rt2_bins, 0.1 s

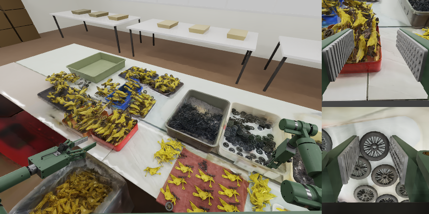R 487 -666 16, 0 0 -100, -78 63 0, 37. L 500 335 249, 78 -47 -41, -52 -85 0, 51. Base. Camera 112 1 834, 74 -2 -67, -1 -100 1

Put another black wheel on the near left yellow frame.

0 127 129 131 129 130 129 155 128 128 128 128 128 128 98 128 128 128
